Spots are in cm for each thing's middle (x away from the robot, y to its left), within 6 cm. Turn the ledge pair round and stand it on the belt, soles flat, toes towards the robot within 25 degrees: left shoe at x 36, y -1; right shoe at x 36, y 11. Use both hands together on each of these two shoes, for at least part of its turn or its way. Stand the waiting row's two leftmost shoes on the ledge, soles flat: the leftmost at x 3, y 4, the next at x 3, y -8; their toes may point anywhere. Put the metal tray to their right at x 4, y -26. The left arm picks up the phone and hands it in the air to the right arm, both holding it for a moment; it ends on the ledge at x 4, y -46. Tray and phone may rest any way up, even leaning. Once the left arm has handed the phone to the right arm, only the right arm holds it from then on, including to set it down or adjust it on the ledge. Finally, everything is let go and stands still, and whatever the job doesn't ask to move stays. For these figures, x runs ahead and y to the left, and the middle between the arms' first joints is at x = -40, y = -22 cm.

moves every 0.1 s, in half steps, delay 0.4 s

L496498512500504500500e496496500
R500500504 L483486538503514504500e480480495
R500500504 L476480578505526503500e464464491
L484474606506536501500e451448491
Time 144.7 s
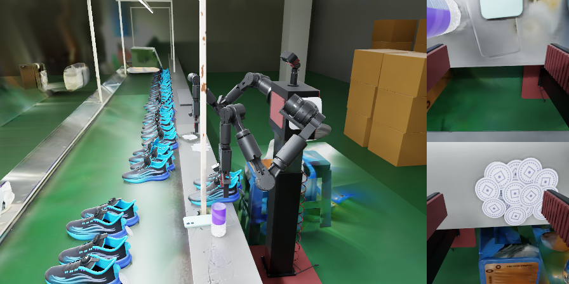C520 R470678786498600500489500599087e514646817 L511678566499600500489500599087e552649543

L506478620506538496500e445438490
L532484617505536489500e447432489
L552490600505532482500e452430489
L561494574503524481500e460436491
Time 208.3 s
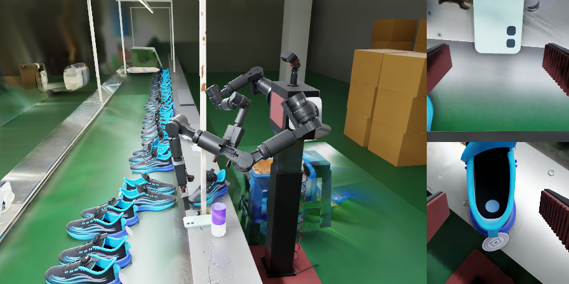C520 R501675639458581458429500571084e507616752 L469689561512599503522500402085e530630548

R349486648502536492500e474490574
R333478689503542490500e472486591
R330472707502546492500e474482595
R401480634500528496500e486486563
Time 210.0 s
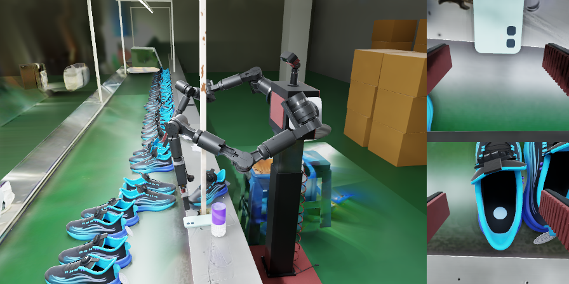C520 R423673705454588490481501598084e495614785 L469689561512599503522500402085e530630548

R491524500
R488528501
R488528501
R488528501
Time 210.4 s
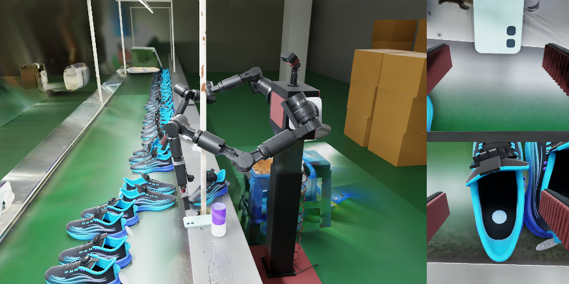C520 R421678705454588490482501598084e495615785 L469689561512599503522500402085e530630548

R488528501
R493522501
R491520500
R487524498
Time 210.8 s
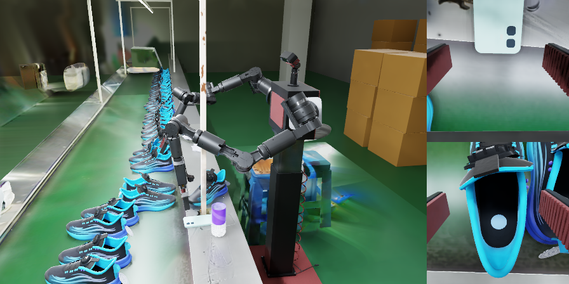C520 R418683705454588490482501598084e496617784 L469689561512599503522500402085e530630548

R488526496
R488526496
R486526497
R487528498
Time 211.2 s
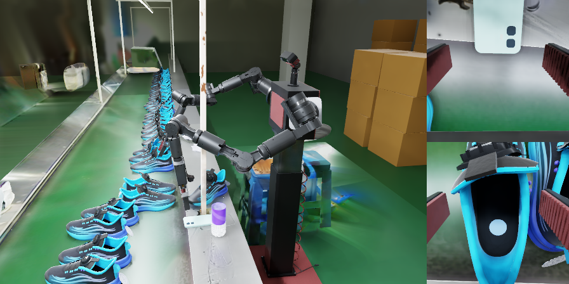C520 R416688705454588490482501598084e497619783 L469689561512599503522500402085e530630548

R492520498
R494514499
R494510499
R496506498502500501460
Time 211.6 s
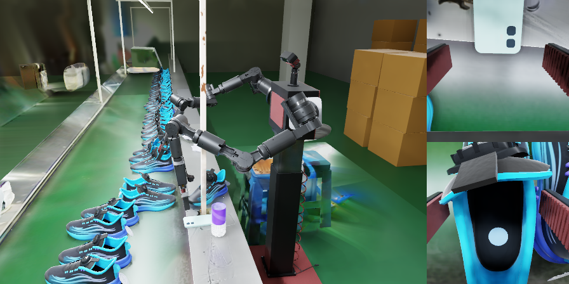C520 R413693704454588490482501598084e497620781 L469689561512599503522500402085e530630548

R498502499502500501460
R500500500500500500460
R500500500500500500460
R500502500500500500460
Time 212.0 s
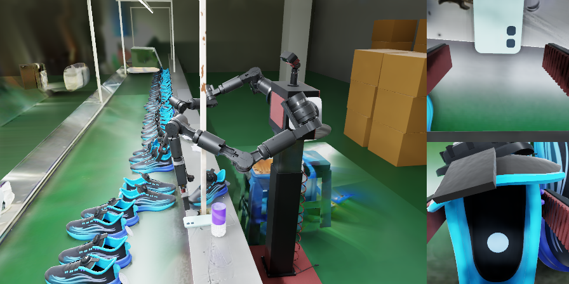C520 R412696704454588491482501598080e498621780 L469689561512599503522500402085e530630548

R500500500500500500460
R496468491
R490436479
R521430468499496502490
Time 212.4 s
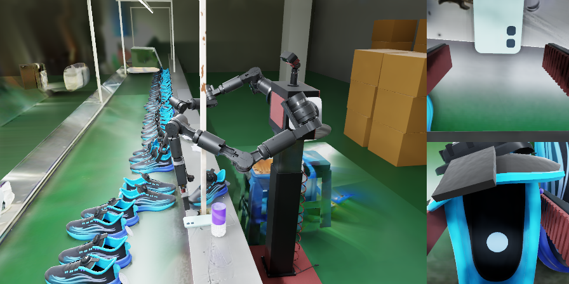C520 R412696704454588491481500598073e498620779 L469689561512599503522500402085e530630548

R552432455497492501490
R567442456500488500490
R567442456499488502490
R567440456499488502490
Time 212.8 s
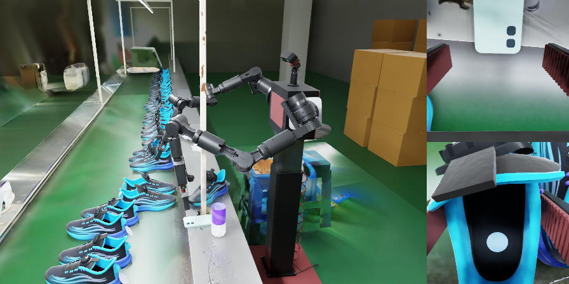C520 R412690702454589492482500598073e497618777 L469689561512599503522500402085e530630548

R566440457500488500490
R567440456500488500490
R568440454499488502490
R568440454499488502490
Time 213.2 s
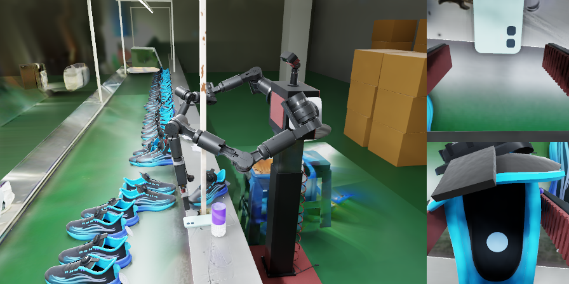C520 R426678694455588488474500597073e496615777 L469689561512599503522500402085e530630548

R567440456500488500490
R569440457500488500490
R570440455499488502490
R540464471499494502490
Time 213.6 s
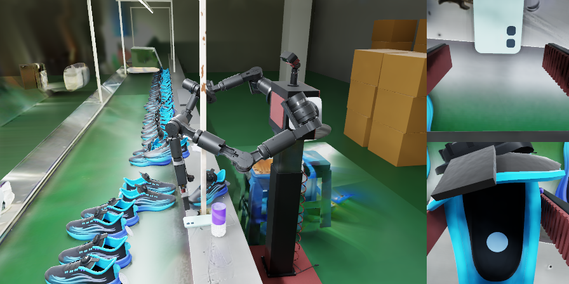C520 R440666686456588485467500594073e496611773 L469689561512599503522500402085e530630548

R513488488
hold
hold
hold
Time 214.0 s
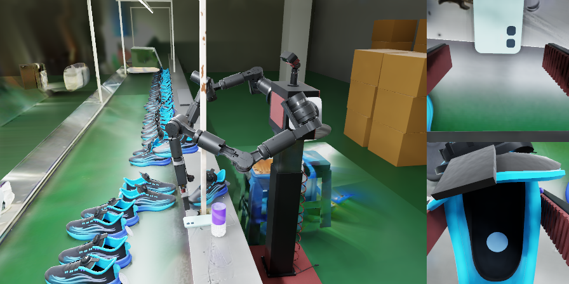C520 R454654676457588481459500591073e496607767 L469689561512599503522500402085e530630548

hold
R534546468500490500490e511524488
R626642398502470501490e541576458
R722708350503452499490e571612435
R663636403502464496490e552574455
R617576443499476497490e535546475
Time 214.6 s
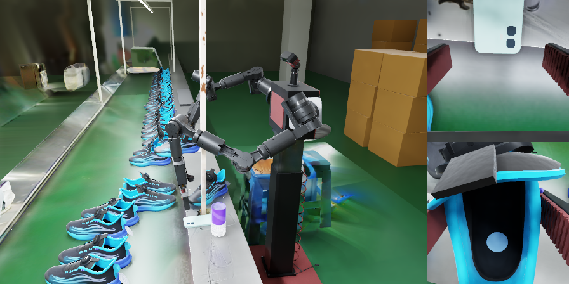C520 R454655675457588481459500591073e498609765 L469689561512599503522500402085e530630548

R554534469498490499490e518522487
R531516487
hold
hold
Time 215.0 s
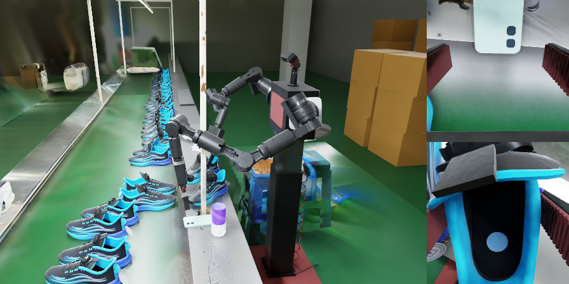C520 R485684654462588471438499578073e507623757 L469689561512599503522500402085e530630548

hold
hold
R499512502
R501524503
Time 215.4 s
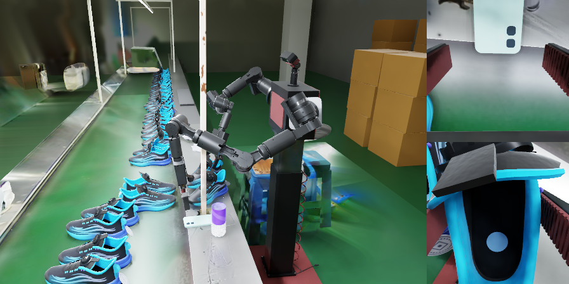C520 R491688652465589470436500577073e509625756 L469689561512599503522500402085e530630548

R502530505
R504530506
R504524506499500502490
R503518504
R500514500
R500508500500500500514
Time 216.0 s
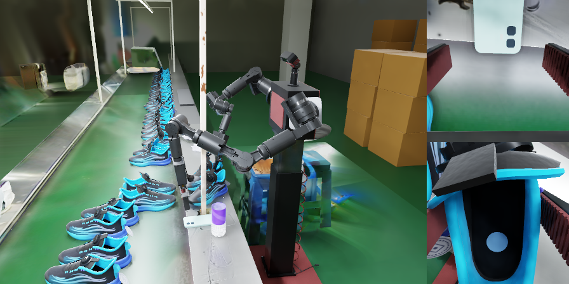C520 R491693653465589470436500577073e509627757 L469689561512599503522500402085e530630548

R500504500500500500513
R500502500500500500512
R499502502500500500507
hold
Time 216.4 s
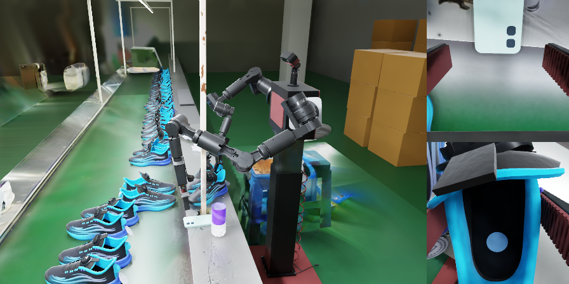C520 R491695653464588469436500577073e509629759 L469689561512599503522500402085e530630548

hold
hold
R511474510
R522448518
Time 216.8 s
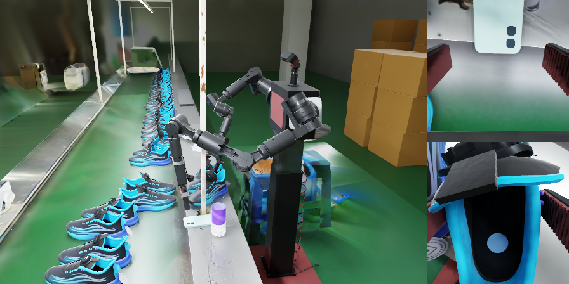C520 R491695653464588469436500577084e509629759 L469689561512599503522500402085e530630548

R529430522
R529424522
R528422523
R529422526
R512430547
R495438567
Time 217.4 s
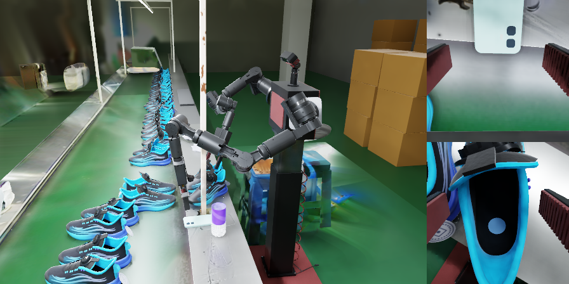C520 R495685657464588470436500577084e507626759 L469689561512599503522500402085e530630548

R485442578
R485444578
R490466546
R495488515
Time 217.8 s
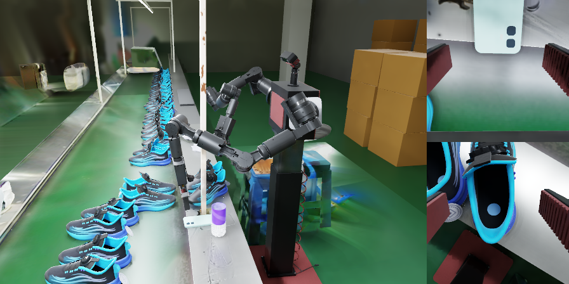C520 R499670665464588469435500576084e504620760 L469689561512599503522500402085e530630548

hold
hold
R496504504502498501500e497498505
R482514518507496504500e490488520
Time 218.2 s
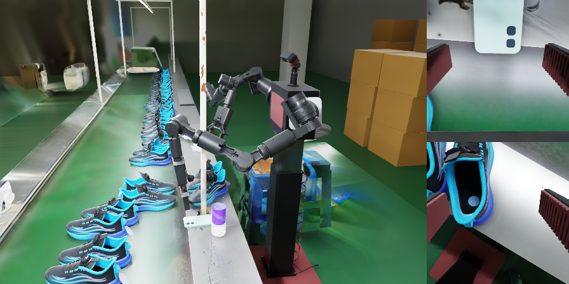C520 R497661676463588469436500577084e499617769 L469689561512599503522500402085e530630548

R464530540514492507500e482476540
R444544566520488510500e475464563
R426556593526486511500e470450586
R413564624531486509500e473436603
R404568653534488508500e479426617
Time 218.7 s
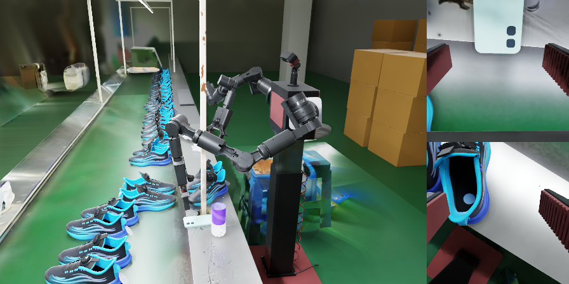C520 R495664679463588471434497575084e498615772 L469689561512599503522500402085e530630548

R401568687536492505500e490416630
R404564716537496498500e504408639
R414556741534502495500e522404643
R430548758530508490500e540404646
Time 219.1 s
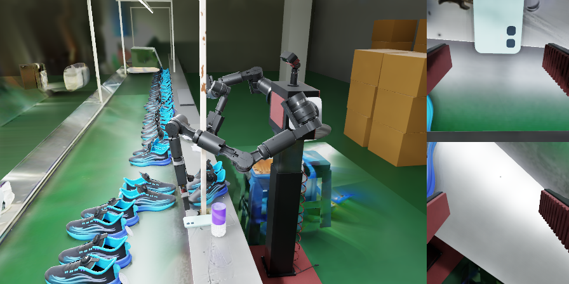C520 R481676699459590484427478564084e493605789 L469689561512599503522500402085e530630548

R454538768524514488500e560406643
R477528766518518487500e577412635
R500520756512522486500e589420626
R522516735505526487500e598432612
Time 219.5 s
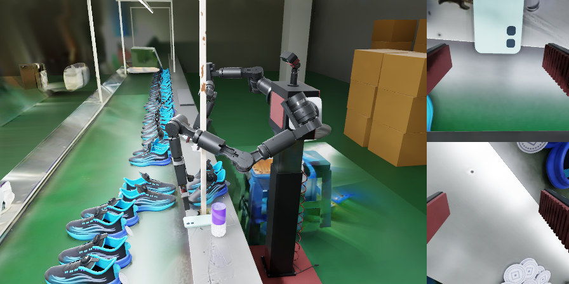C520 R462690749463592507423465553084e497585819 L469689561512599503522500402085e530630548

R539512710501526489500e601442596
R549510682497526492500e601454580
R553508648495524493500e591466564
R548508614496520496500e577474548
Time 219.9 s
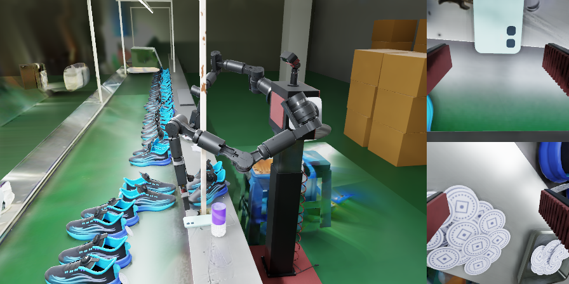C520 R461695799474595520427468560084e512569844 L469689561512599503522500402085e530630548

R539506583496516498500e557482533
R524504546496510498500e536490518
R511502519e514494507
R502500505
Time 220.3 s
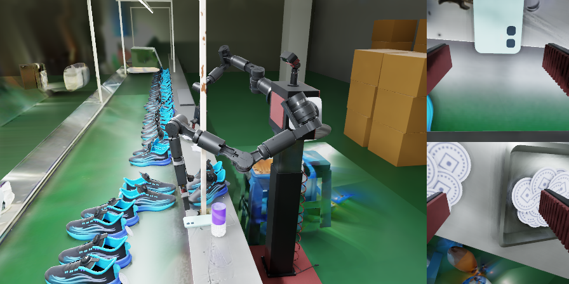C520 R470697830482596521436473571084e529562857 L469689561512599503522500402085e530629548

hold
hold
hold
hold
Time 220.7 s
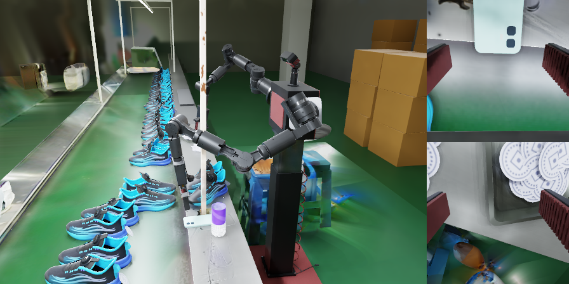C520 R474698836484597520438475575084e535560861 L469689561512599503522500402085e530629548

R504512502500498500460
R504522504500498500460
R506526505502498501460
R508528506502498501468
R504526506500498500488
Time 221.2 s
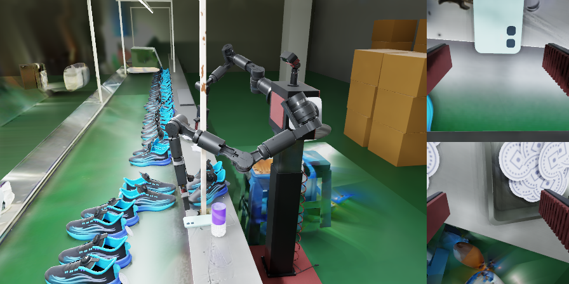C520 R473698835484597519438475574076e534560861 L469689561512599503522500402085e530629548

R501524507
R497520505
R498520504
R498518504
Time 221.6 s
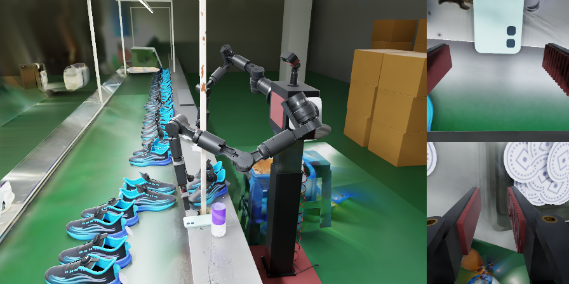C520 R474703836483597519437474574026e532560860 L469689561512599503522500402085e530629548

R497518505
R498510504500500500476
R501504503500500500476
R500500500500500500485
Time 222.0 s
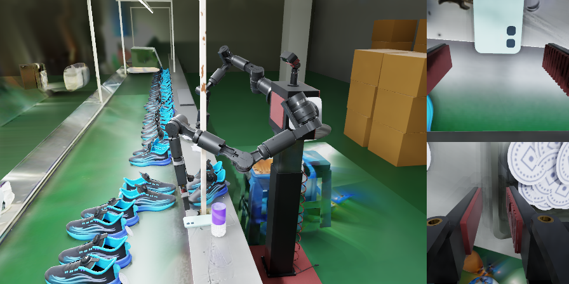C520 R474707837483597519437475574024e530561858 L469689561512599503522500402085e530629548

R500500500500500500495
R500500500500500500495
R500500500500500500495
R514476480
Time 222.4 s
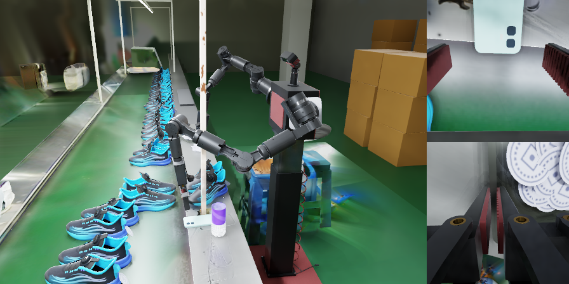C520 R473709837483597519437474574006e529562858 L469689561512599503522500402085e530629548

R529452461
R525450450502494501495
R515456449504490500495
R512456446507488499495
R511454443507488499495
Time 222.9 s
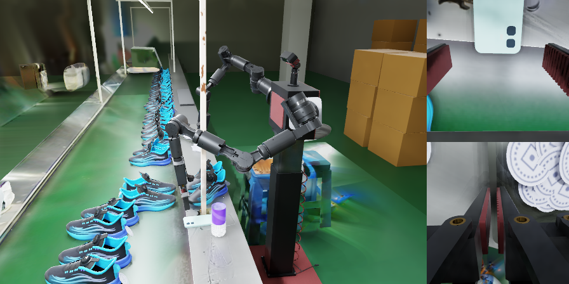C520 R477706836484597520437475574006e530561858 L469689561512599503522500402085e530629548

R508450439504488500495
R509446437504490500495
R509442433506490501495
R507438429506490501495
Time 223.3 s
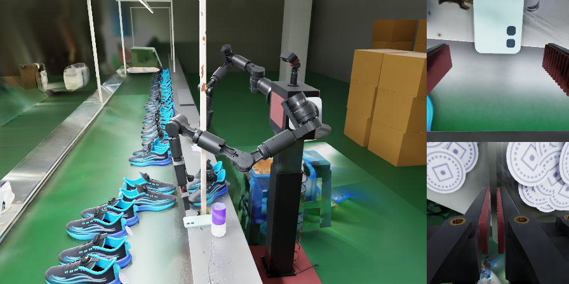C520 R481697826483596523433472569006e531561859 L469689561512599503522500402085e530629548

R504434426506490501495
R505430424506490501495e456478451
R505426420504490500495e456470442
R503420419506490501495
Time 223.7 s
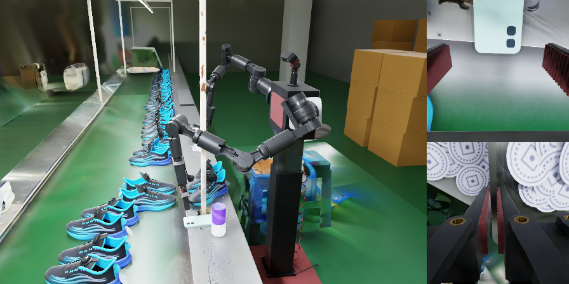C520 R483686814482595526429469563006e526560855 L469689561512599503522500402085e530629548

R499450448504494502495
R497484479
hold
hold
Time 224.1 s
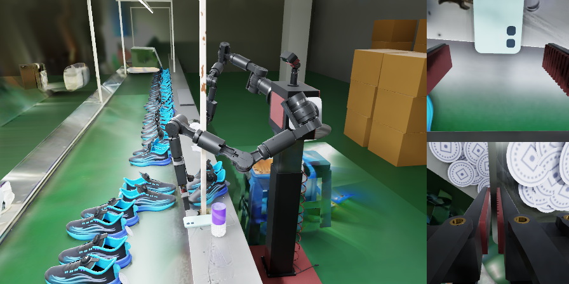C520 R485672799481594529425467557006e518557846 L469689561512599503522500402085e530629548

hold
R496504489499494497495e495500493
R485518454499480497495e479498471
R475534407496464498495e457498438
R475552364494446495495e443498408
R481566329494434495495e439502386
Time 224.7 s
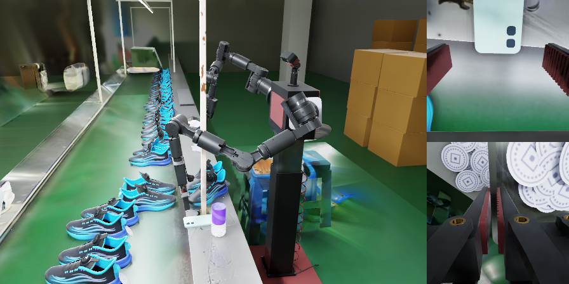C520 R484668793479594529423466554006e513556839 L469689561512599503522500402085e530629548

R498574309494426495495e439508364
R523582296492420494495e448514355
R545582301492422494495e461520355
R561576318493426496495e474524361
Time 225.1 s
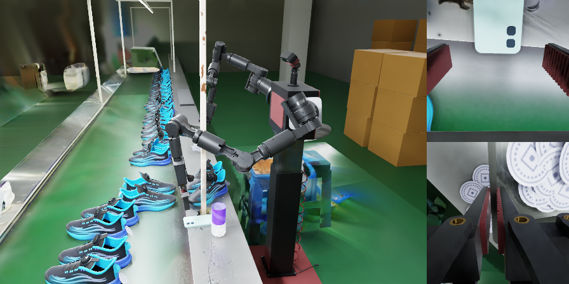C520 R480675772475595519409470530006e507555827 L469689561512599503522500402085e530629548

R568566344493436496495e487524379
R563552384494450495495e495522408
R544532430496470498495e499514444
R520514474498490499495e501506476
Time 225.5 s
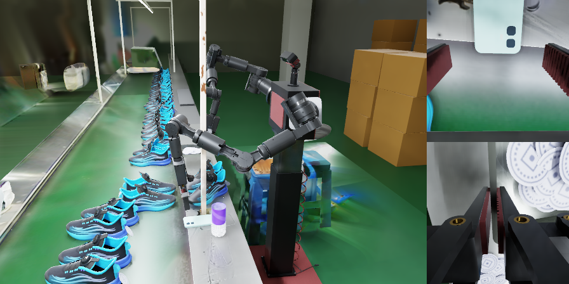C520 R487693728474596496408474473006e497559798 L469689561512599503522500402085e530629548

R505504494
hold
hold
hold
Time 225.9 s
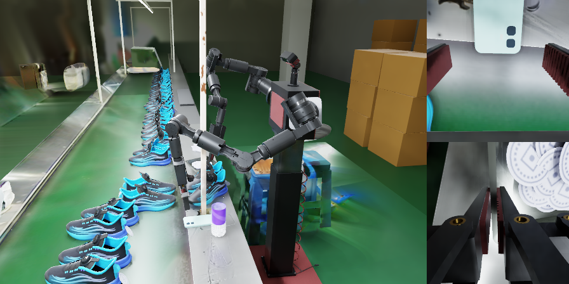C520 R496700712478597487416474452006e496562784 L469689561512599503522500402085e530629548

hold
R502512501
R504522500
R506528501
R506530501
R506528501
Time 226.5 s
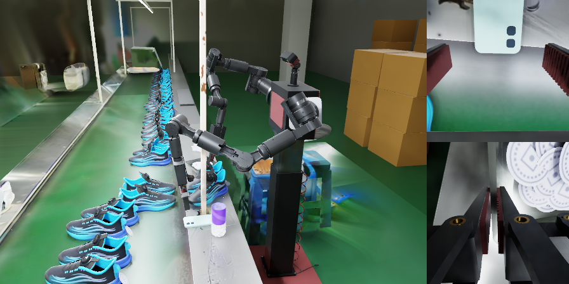C520 R496701711478597487416474452006e496563783 L469689561512599503522500402085e530629548

R504520500
R500514500
R499508502502500501520
R500502500502500501520
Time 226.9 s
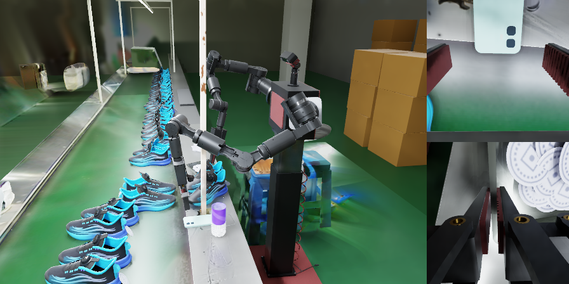C520 R497706712478597487416474452006e495565781 L469689561512599503522500402085e530629548

R500500500500500500518
R500500500500500500505
hold
hold
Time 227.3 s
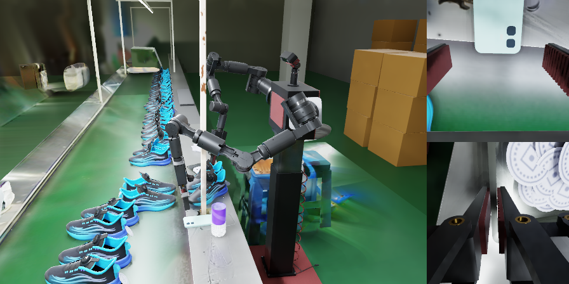C520 R497708712478597487416475452013e495567780 L469689561512599503522500402085e530629548

hold
R507470504
R514442507
R516422508497500501540
R516418508497500501540
R515414510500500500540
